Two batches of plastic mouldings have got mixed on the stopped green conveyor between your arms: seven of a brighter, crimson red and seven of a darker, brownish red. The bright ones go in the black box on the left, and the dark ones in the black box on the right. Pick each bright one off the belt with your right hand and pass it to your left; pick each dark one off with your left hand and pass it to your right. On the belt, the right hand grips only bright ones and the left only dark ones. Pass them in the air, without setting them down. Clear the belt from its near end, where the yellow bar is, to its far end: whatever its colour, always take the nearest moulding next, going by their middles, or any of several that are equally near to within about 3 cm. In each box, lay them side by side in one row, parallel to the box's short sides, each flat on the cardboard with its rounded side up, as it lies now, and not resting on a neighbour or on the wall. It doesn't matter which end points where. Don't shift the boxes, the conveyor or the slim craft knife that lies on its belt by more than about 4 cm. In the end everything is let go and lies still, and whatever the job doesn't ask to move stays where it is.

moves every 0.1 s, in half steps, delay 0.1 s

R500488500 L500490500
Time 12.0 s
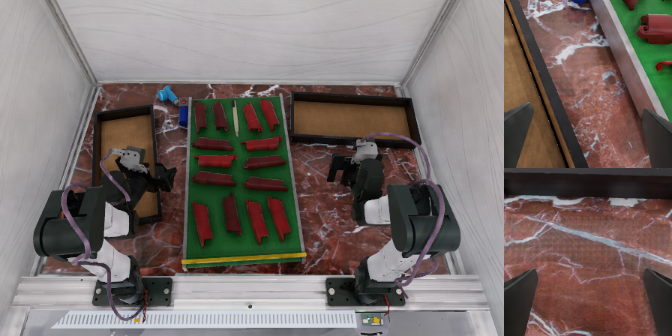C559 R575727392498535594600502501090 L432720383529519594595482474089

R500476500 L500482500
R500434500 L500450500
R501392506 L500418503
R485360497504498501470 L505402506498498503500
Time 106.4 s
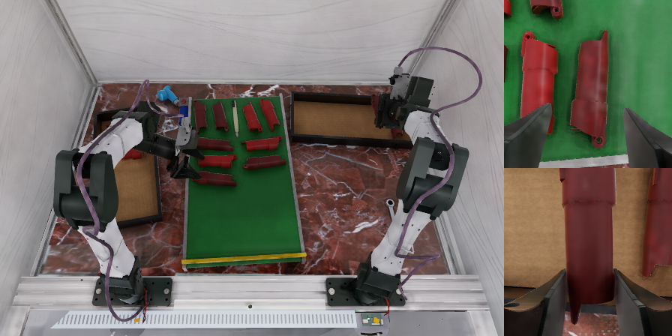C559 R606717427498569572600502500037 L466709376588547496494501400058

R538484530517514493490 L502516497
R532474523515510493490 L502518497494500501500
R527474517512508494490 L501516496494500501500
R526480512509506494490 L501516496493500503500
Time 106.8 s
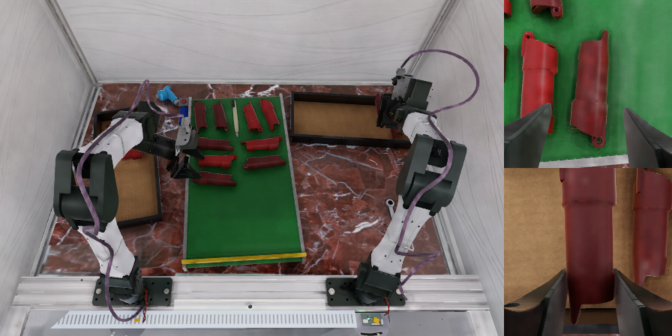C559 R608719429503567574600501495037 L466709376588547496494501400058

R525480510509506494490 L501518496493500503500
R523480512509506494490 L501516496494500501500
R523482509508506496490 L502516497
R523482509508506496490 L502516497494500501500
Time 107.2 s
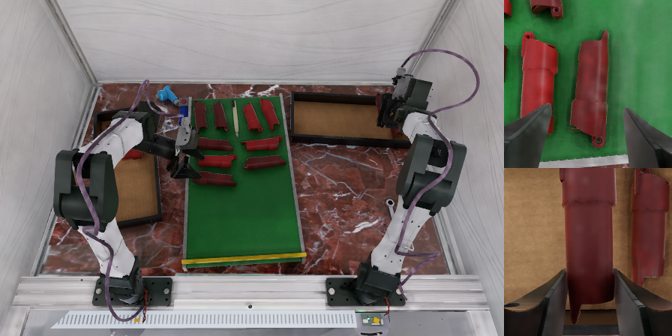C559 R609718430504566575600501494037 L466709376588547496494501400058

R523482509508506496490 L501518496494500501500
R523482509508506496490 L501516496493500503500
R523482509508504496490 L501516496493500503500
R523482509508504496490 L501516496494500501500
R521484508508504496490 L501516498
R517484507505504496490 L501516498
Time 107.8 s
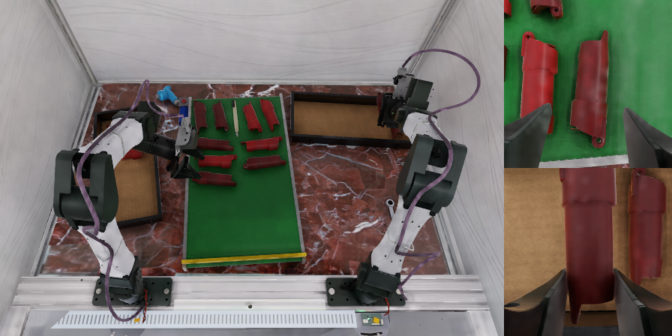C559 R609718430504566575600501494037 L466709376588547495494501400058

R515486506505504496490 L502516497494500501500
R515486506505504496490 L502516497494500501500
R515486506505504496490 L501516496494500501500
R514486505505502496490 L501516496494500501500
R514486505505502496490 L501516496493500503500
R514486505505502496490 L501516496494500501500
R514486505505502496490 L502516497494500501500
R514486505505502496490 L502516497
R514488505505502496490 L502516497494500501500
R512488504 L501516496494500501500
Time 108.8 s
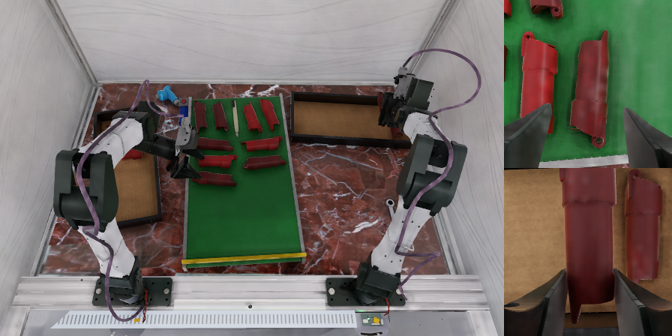C559 R610718430505565576600500493037 L466709376588547495494501400058

R508490503 L501516496494500501500
R503492502 L501516496494500501500
R503492502 L502516497494500501500
R502492501 L502516497494500501500
R503498502493500503490 L501522498492500501500
R504502505484500505490 L498528499490500500500
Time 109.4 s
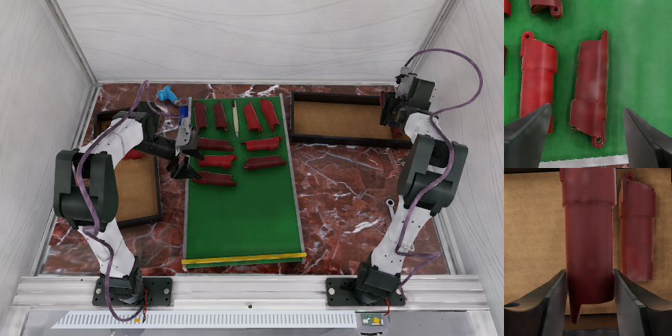C559 R611717431506564576600500492037 L466709376588547495494501400058

R504506505481500506490 L498542499490500500500
R503514502481500506490 L500554500493500500500
R498540489484500505490 L500560500
R498556486486500505490 L500562500
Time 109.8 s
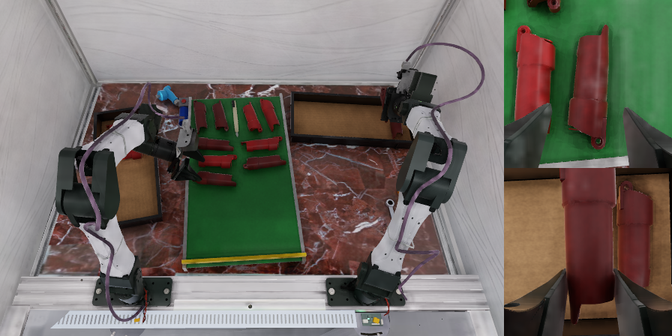C559 R612717433505567574600501492037 L466713376588547495494499400058

R497564490490500503490 L500556503
R497572490493500503490 L500550503
R497566493 L500540503
R498556499 L500532503
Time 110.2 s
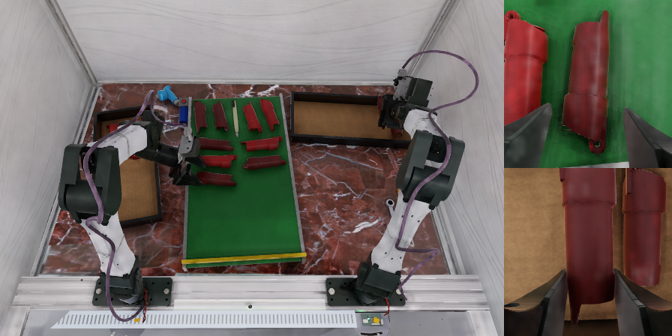C559 R612725431505571570600502492037 L466719376588547494494499400058

R500536503 L502524501
R501522506 L500520500
R500514503 L500518497493500500500
R500512500 L501518496493500500500
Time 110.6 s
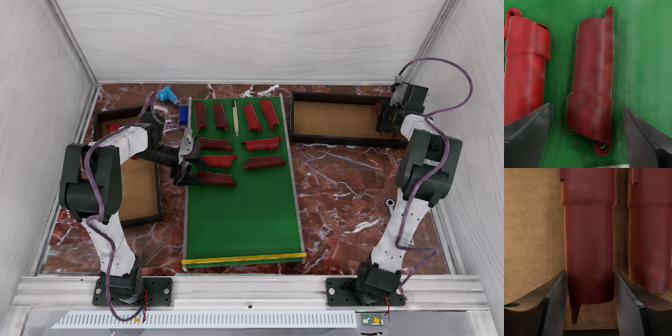C559 R612729431505571571600502492037 L466720377588547495494500400058

R500514497 L501518496493500500500
R498516496 L501516496493500500500
R498516496 L501516496493500500500
R498516496 L501516496493500500500
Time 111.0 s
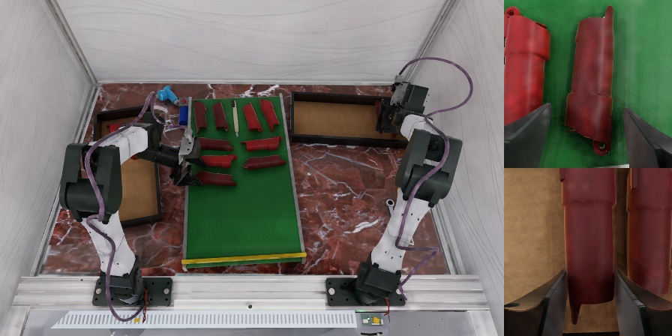C559 R612729432505570571600502492037 L466721377588547495494500400058

R498516496 L501516496493500500500
R498516496 L501516496493500500500
R499516494 L500514497
R498516496 L500508497
R498516496
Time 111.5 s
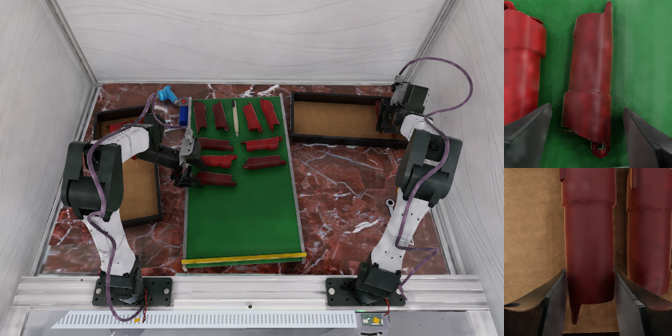C559 R612729432505570571600502492037 L466723376588547494494497400058

R498516496
R498516496
R498516496
R498514496
R498508496
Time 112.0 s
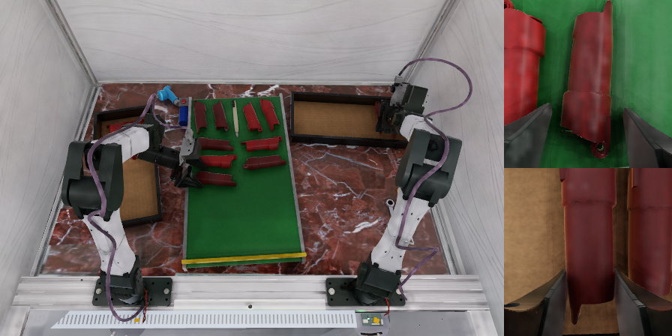C559 R612730432505570571600502492037 L466723376588547494494497400058

R500504497
hold
hold
R500500497500500500514 L498500499500500500460
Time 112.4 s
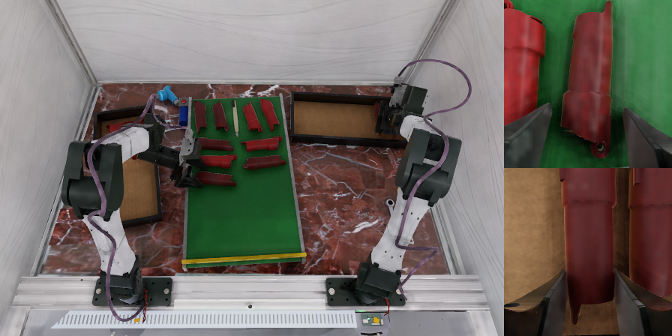C559 R612731432505571570600502492037 L466723376588547494494497400058

R500500497500500500509 L500500500500500500460
R498500499500500500508 L500500500500500500471
L501500498500500500477
L501500498500500500477
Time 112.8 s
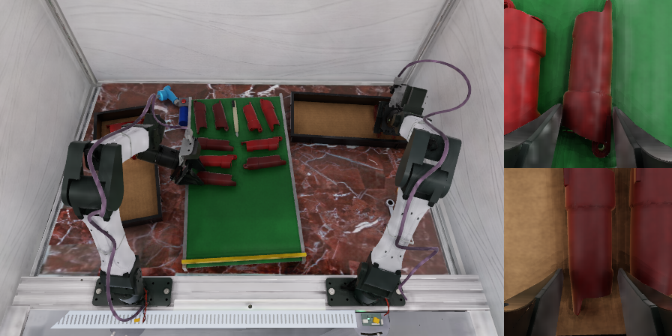C559 R612732431504571570600502492046 L466723376588547494494497400041

L501500498500500500477
hold
R500482500 L501484498
R500466500 L501470498
R495422496500498500500 L504426501
R492378494500496500500 L510384507
R456350476504478498528 L554366527506508499490
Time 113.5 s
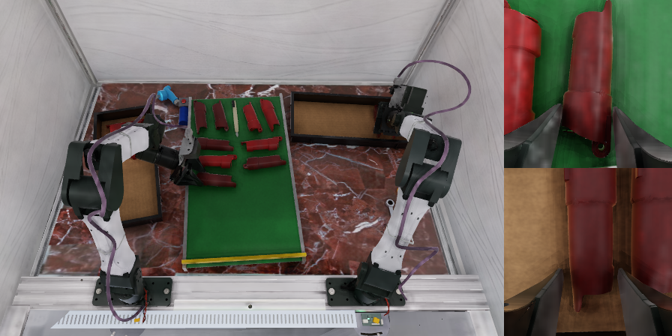C559 R612731431504573569600502492046 L466721376588547493494495400041

R420334454508460499528 L597372533506516499490
R381352429510442500521 L640418532500522500490
R356388413506430502500 L662464526492524501490
R335432403500422503500 L644508523486516505490
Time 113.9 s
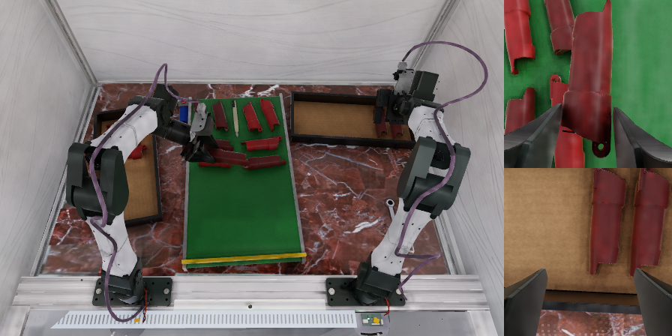C559 R605710426496569572600500505073 L480702383588546489486504401041

R332458401498420503500 L623522527489510505490
R335466398498420503500 L586516525496504505490
R339460398500420503500 L562504527
R339456398504420505500 L535496523506498502490
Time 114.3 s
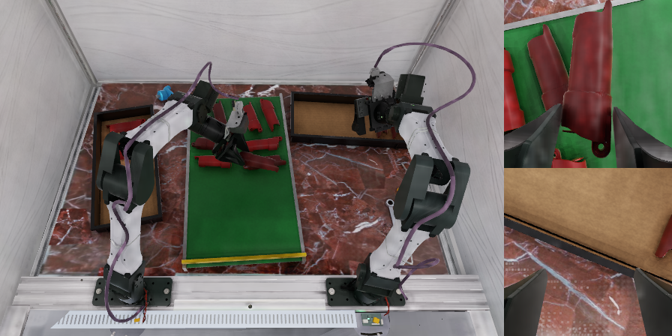C559 R583704413472569566592501538073 L498706384586546477477494403041

R340458397504420505500 L522494521508498503490
R338468393503420507500 L516494519509498501490
R339474391501420506500 L513496517509498501490
R340482390500422507500 L512498514508498503490
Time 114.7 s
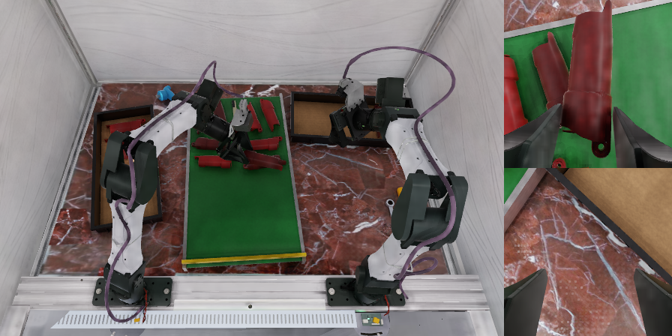C559 R561699401450568554573500568073 L500706385586545477477494403041

R343484389500422507500 L513498512508500503490
R350492394499428509500 L512498511508500503490
R356496399499432509500 L512498511508500503490
R374512419497446508500 L511498513508500503490
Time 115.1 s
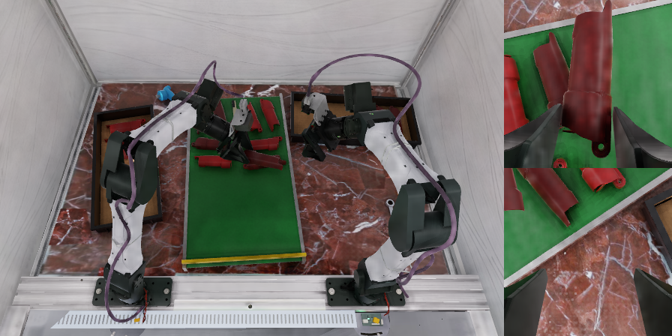C559 R538699389434567533544499590073 L500706385586545477477494403041

R390524438497458508500 L512498511508500503490
R415536463496474505500 L512498511508500503490
R432544485496484505500 L512498511508500503490
R450536494496492505500 L512498511508500503490
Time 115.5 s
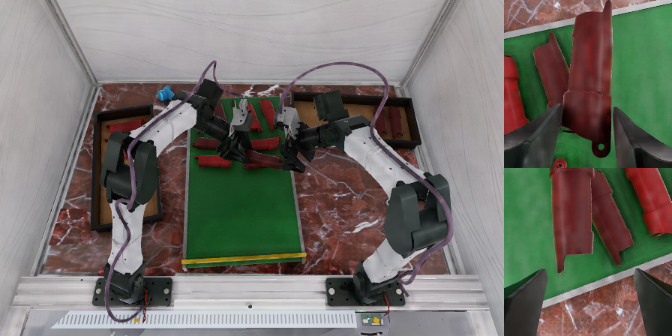C559 R522703381428566520526500597073 L500706385586545477477494403041

R464524499498496506500 L512498511508500503490
R476508495 L509498511508498503490
R484500495 L506500512508498503490
R487500491 L504502508
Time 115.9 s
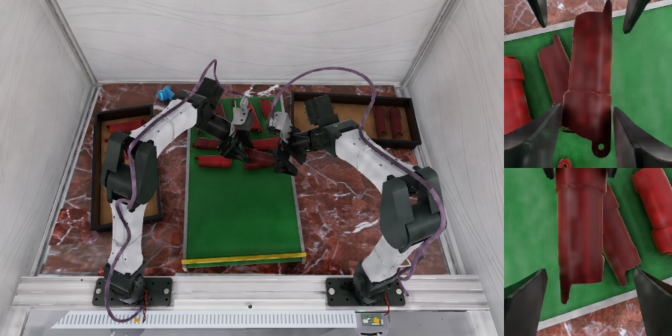C559 R518707382426565519525500597073 L501705386586546478478496403041

R489502487 L501502506
R489502485494496501500 L500502503
R489504485494496501500
R489504485494496501500
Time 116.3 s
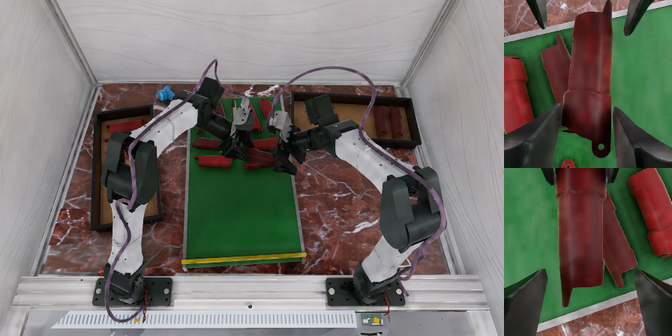C559 R518707383426564520525499597073 L501705386586546479478497403041

R489504485494496501500
R489504485494496501500
R489504485494496501500
R491504486494498501500
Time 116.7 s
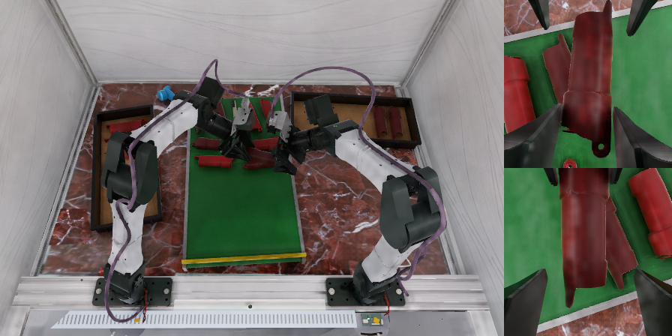C559 R518707382426564519524499597073 L501706387586547480478497402041

R495504489
R499502492
R500502493
R500500493
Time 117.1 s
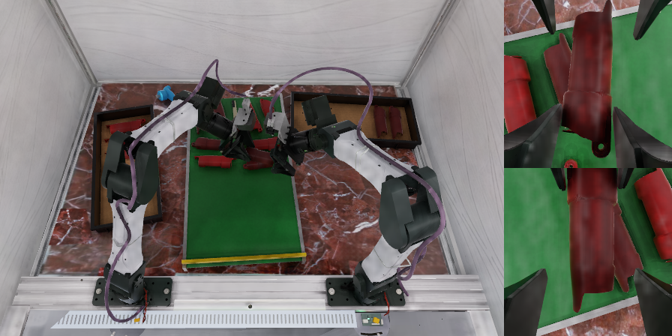C559 R517707382426565518524500597073 L501706387586547480478498402041

R499500494
R499500494 L500496500
R499500494 L500494500
R501500496 L500494500
R501500496 L500494500
R501500496 L500494500
R499500494 L500494500
R499500494 L500494500
R501500496 L500494500
R501500496 L500494500
R501500496497498500460 L500494500
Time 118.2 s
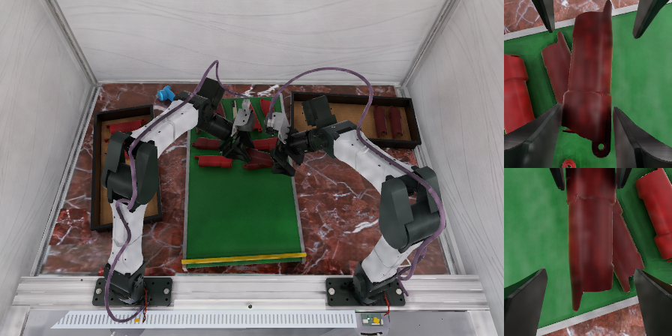C559 R517707381426565518524500597073 L501706387586547480478497402041

R499500494497498500460 L500494500
R501500496497498500460 L500494500
R499498494497498500480 L500494500
R499498494497498500481 L500494500
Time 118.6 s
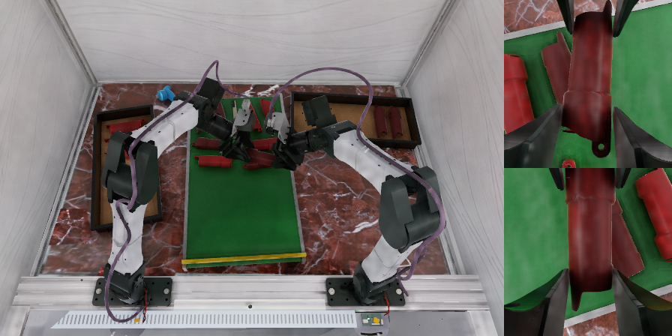C559 R517707381426565518524500597036 L501706387586547480478497402041

R499498494497498500481 L500494500
R501498496 L500496500500500500525
R499498494 L500496500500500500525
R499498494 L500494500500500500522
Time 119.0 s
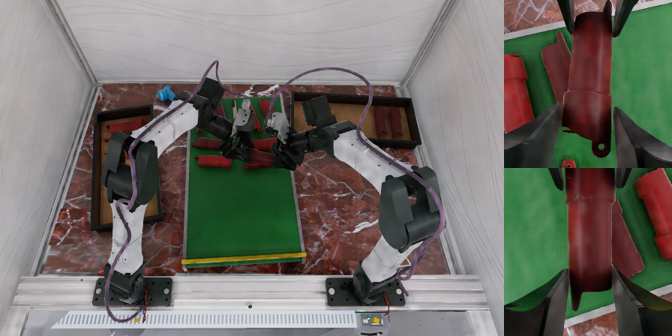C559 R517707381426565518524500597036 L501706387586547480478497402052

R500496497 L500496500
R500496497 L500496500
R500496497 L500496500
R500494497 L500494500
R500494497 L488494503
R500496497 L473492507
R512492494 L437482516
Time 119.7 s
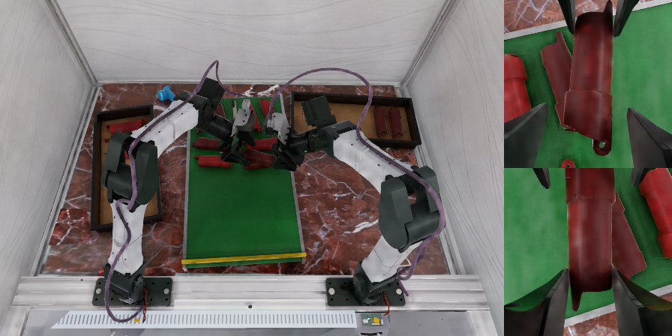C559 R517708381426565518524501597036 L501706386585548479478496402064

R526488492 L402474526501498498500
R563478506499512502490 L415472530501484498500
R595470519502522501490 L444480519497472498500
R624462543503540502490 L501492498494466498500
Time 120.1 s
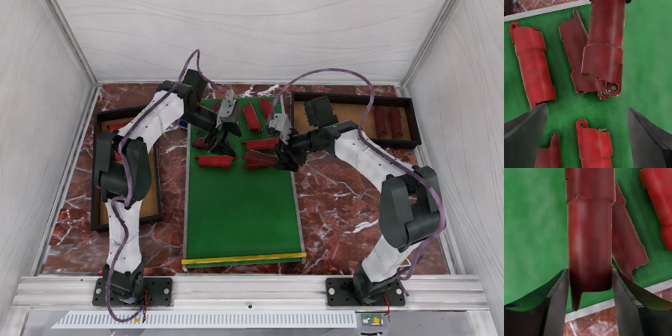C559 R521708381427566518527503596036 L489702391586548485484499401064

R631458558506550502490 L540488499500462497500
R626464564506556502490 L568496515506458499500
R626472571504562501490 L580512526506452499500
R626476581506566499490 L573540533506454499500
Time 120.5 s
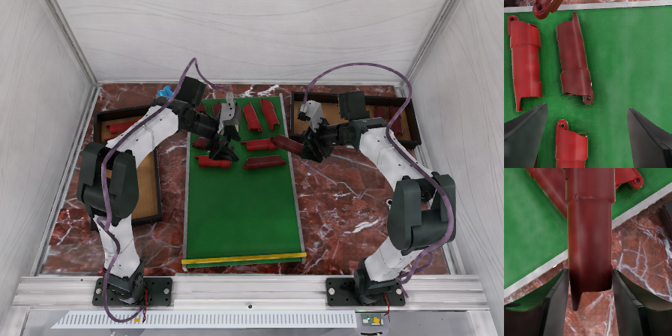C559 R540705390433566535549503587036 L493700386587549497499496400064

R628474590507570497490 L559558538506456499500
R630476597508572499490 L536554543507466497500
R631476605510574497490 L516540546510474497500
R634478612510574497490 L507524542511484495500
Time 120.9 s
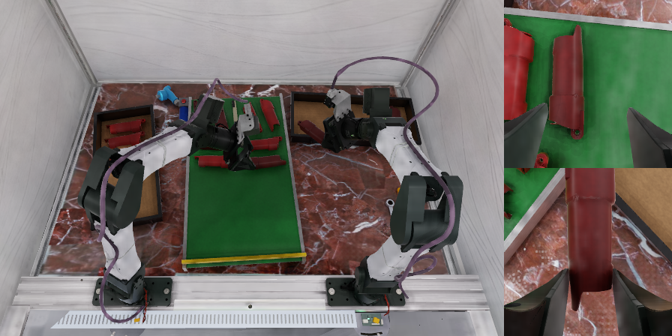C559 R558706400449567553574504567036 L503708385586550509513495401064

R637476614511576495490 L502522531507490497500
R638478612512576497490 L499524522503492500500
R640480611514578495490 L499526519502494501500
R642488608514578495490 L498528516
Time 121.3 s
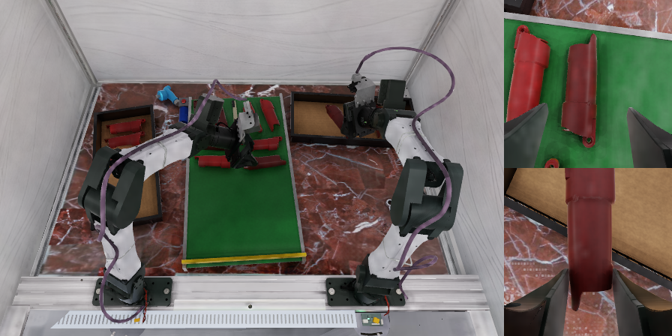C559 R575708414470569566592504538036 L503707388587548514517497402064

R642494608512578494490 L497530515
R624510592514568495490 L497528515
R604524575515556493490 L498530513
R572522547515538493490 L497530515
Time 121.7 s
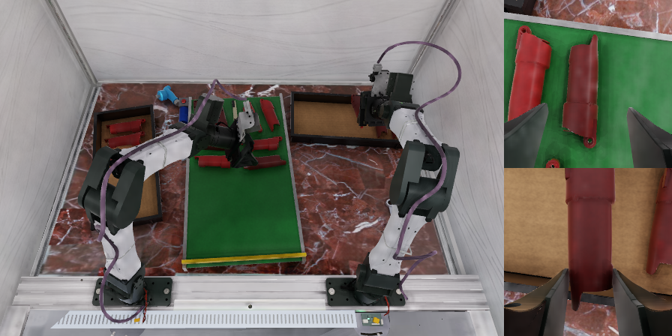C559 R591714426493570571600503507036 L503707388587548514518498402064

R550510536515524493490 L498530513
R537490527515516493490 L498530513
R532482521514512495490 L498530513
R529484514511510495490 L498530513
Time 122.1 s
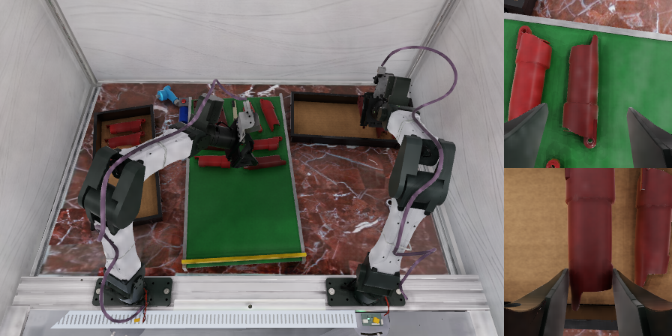C559 R595718430500569573600502498036 L503707388587548514518498402064

R526486512508510496490 L498530513
R527488510508508496490 L496528512
R526490509508508496490 L496528509
R526488509508508496490 L496530509
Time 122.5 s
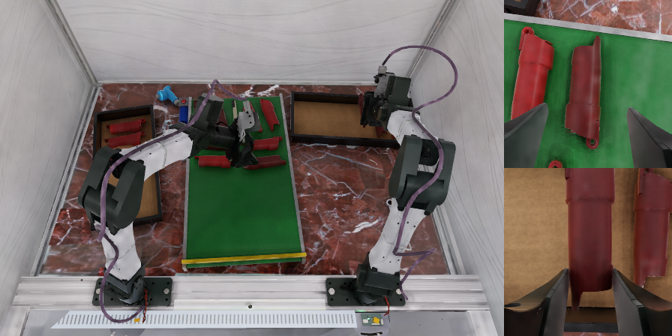C559 R595718430501568573600502497036 L503707389587547515518499402064

R527488507506508495490 L496530509
R527488507506508495490 L496530509
R526488509506508495490 L496530509
R526488509506508495490 L496528509
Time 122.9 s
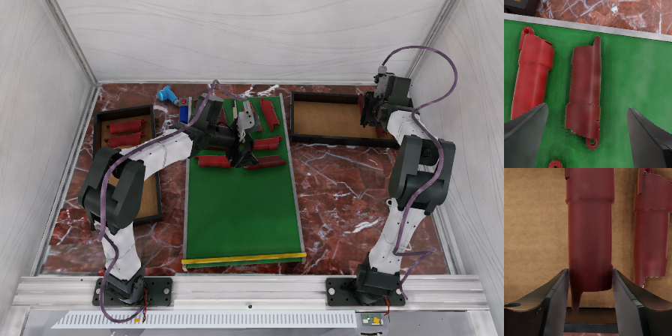C559 R595718430501568574600502497036 L504707389587547515518499402064

R526488509506508495490 L497526508
R526488509506508495490 L495516506
R526488509508508496490 L498504506
R523488509507506497490 L498502506
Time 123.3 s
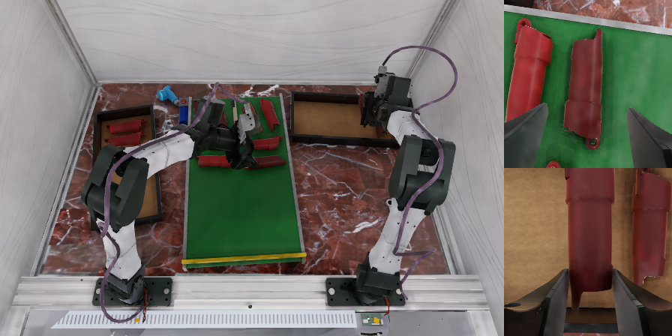C559 R596718430502568574600501496036 L503710389586548515519498402064

R518490506505506496490 L496502505
R512492504 L496504505
R508494503 L496504505
R506494505 L496502505
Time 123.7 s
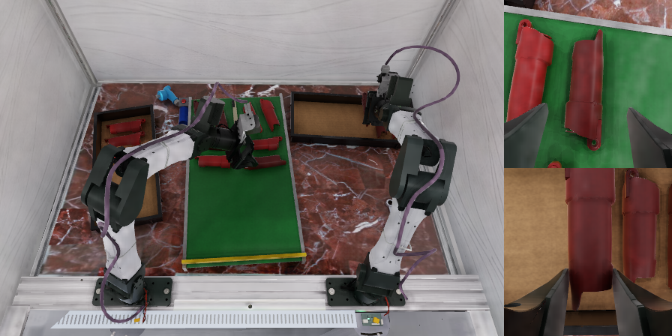C559 R598717431504567574600500494036 L503710389586548515519498402064

R505494504 L498504503
R505494504 L498504503
R505494504 L496504505
R505494504 L498502503
R505494504 L496502505
R505494504 L498502503
R503494502 L496502505
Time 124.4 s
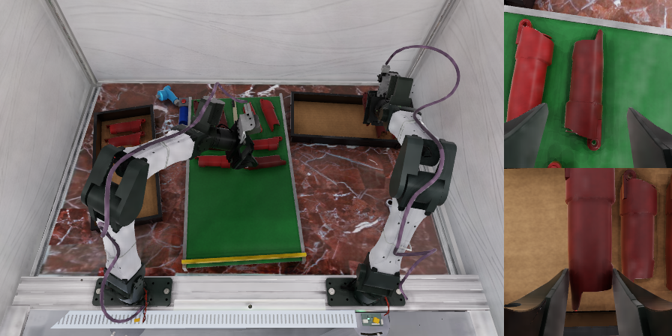C559 R598717431505566575600500494036 L503710389586548515519498402064

R502496501 L496502505
L496502505
L498502503
R501506498496500502490 L495510504501498498488
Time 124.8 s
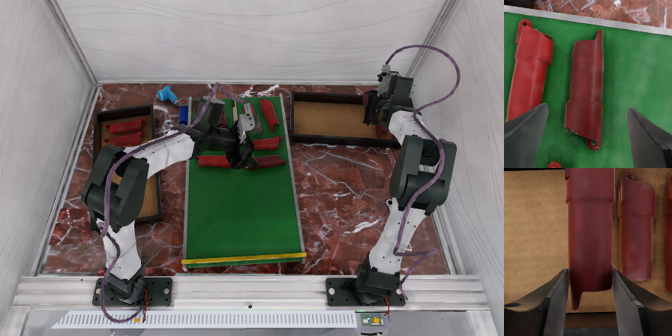C559 R598717431505566575600499493036 L503710389586548515519498402064

R501514496492500501490 L495516504501498498488
R501532496492500501490 L495530504500498500492
R499546494492500501490 L495536506
R501554496493500503490 L496546509
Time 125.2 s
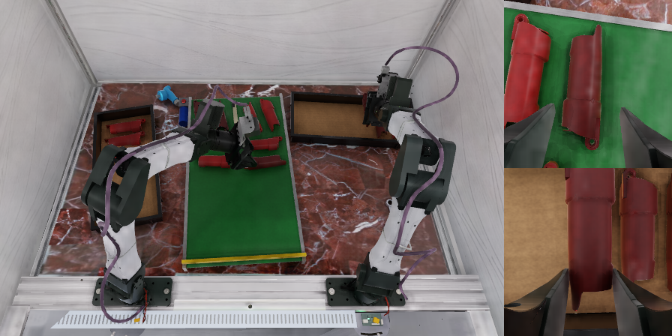C559 R598719431505567574600500493036 L503713389586548516519498402053

R500558497 L495550506
R501554498 L496542509
R502546501 L497532510
R502528504 L498518513505498496500
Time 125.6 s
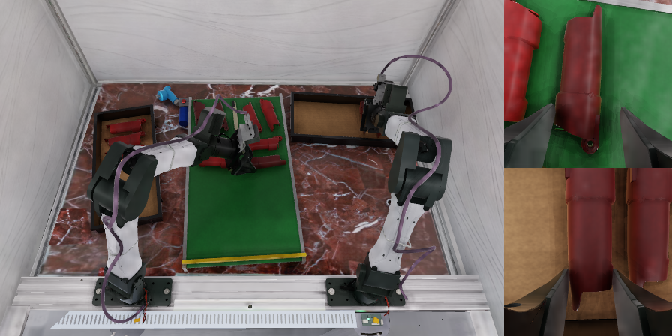C559 R598728430505570572600500493036 L503721388586549515519497402053

R502516504 L497514510
R502508504 L497508508
R502504501 L497504508
R502506501 L495502506
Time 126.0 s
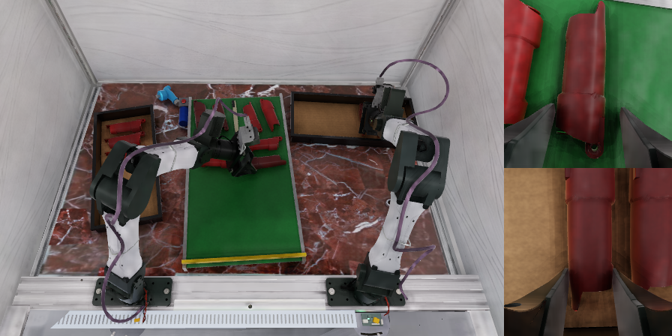C559 R598730431505569573600500493036 L503723389586548516519498402053

R501506498 L495502506
R501508498 L494502505
R501508498 L495504504
R502508497 L495504504
R501508496 L495504504
R500508497 L494502505
R501508496 L494502505
R500508497 L495502504
R500506497 L498502503
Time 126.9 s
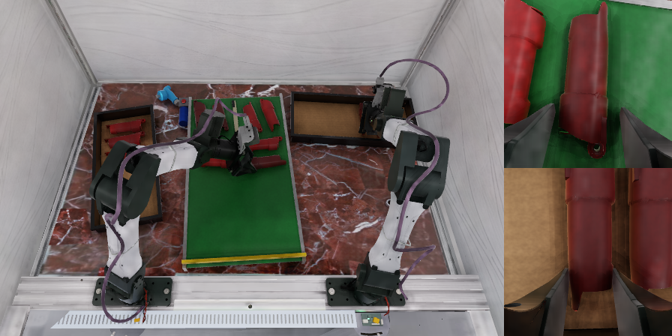C559 R598730431505568573600500493036 L503722389586548516519499402053

R500508497 L498502503
R500508497 L498502503
R500508497 L498502503
R500506497 L498502503
R500508497 L498502503
R500506497
R500506497
R500506497
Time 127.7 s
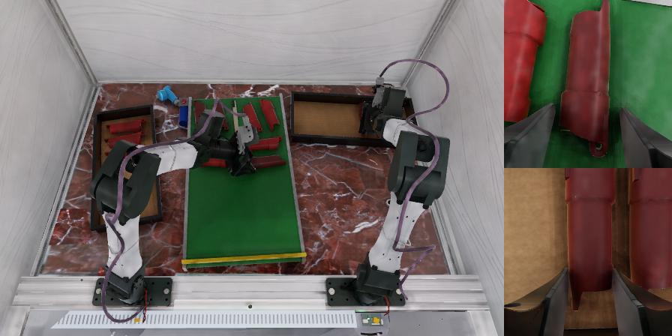C559 R598730431505568573600500493036 L503723389586548517520498402053

R501506498
R502506497
R500506497
R502506497
R500506497
R500506497497500500514 L501498498500500500464
R500506497498500499509 L501498498500500500464
R500506497497500500508 L501498498500502500474
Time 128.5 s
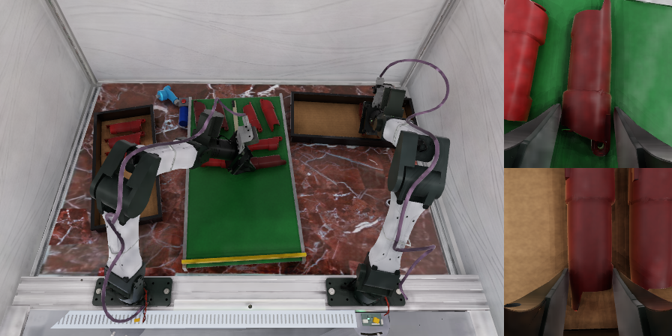C559 R598730431505568573600500493041 L502723390586548517520498402041

R500506497 L501498498500502500477
R500506497 L501498498500502500477
R500506497 L501498498500502500477
R500492497 L501484498
R500476497 L501472498
R496434495 L501432498
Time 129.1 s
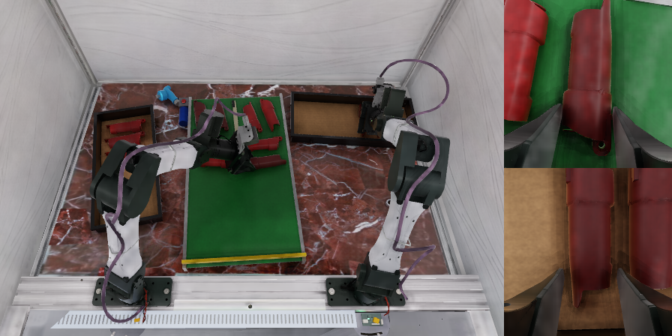C559 R598730431505568573600500493045 L502723389586548517520498402040

R495392494497496500500 L500392500
R465362477503480500529 L494370495504518498490
R434344455506462499529 L487362488505534496490
R402360427506444499522 L479398478504550498490
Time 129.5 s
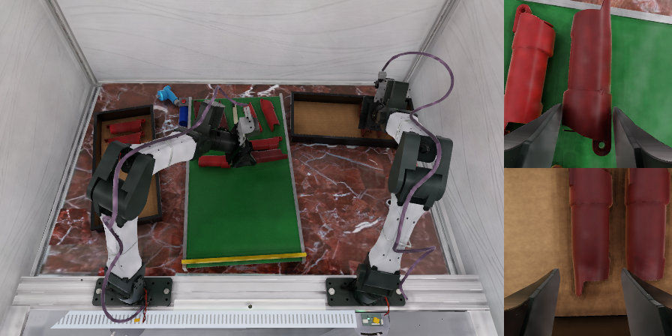C559 R598722430504570571600500494062 L503713391586548514518497402040

R381390412503432500500 L477446461499560502490
R361436399497422500500 L484498444492560504490
R353464393492418501500 L492536435485558507490
R353474393493416503500 L499544433484544505490
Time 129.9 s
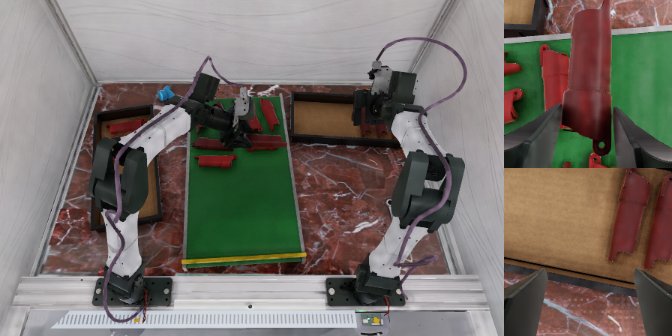C559 R585704420486566574598499520073 L501701394588548498495504400040

R355470393496416502500 L508526441487534501490
R356466391498416503500 L507502453492522497490
R356466391500416503500 L510488465496516495490
R356472389499416504500 L511484471496512495490
